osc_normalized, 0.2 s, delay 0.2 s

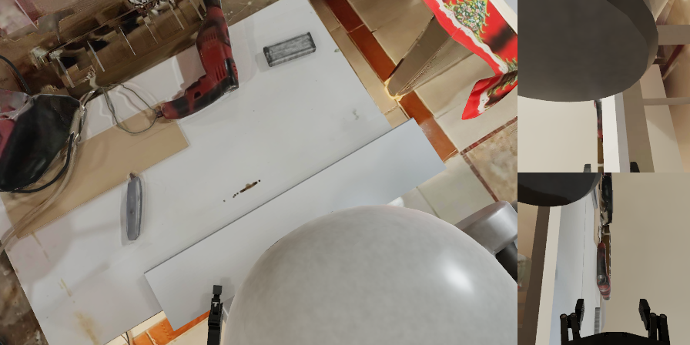R 100 -176 90, 80 60 -9, 11 1 99, 69. L 118 143 9, 83 -55 0, 0 0 -100, 49. Camera 156 22 965, 15 -8 -98, -49 -87 0

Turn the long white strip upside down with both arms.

[-0.032, 0.033, -0.133, 0.006, -0.022, 0.004, -1.00, 0.000, 0.000, 0.000, 0.000, 0.000, 0.000, -0.39]
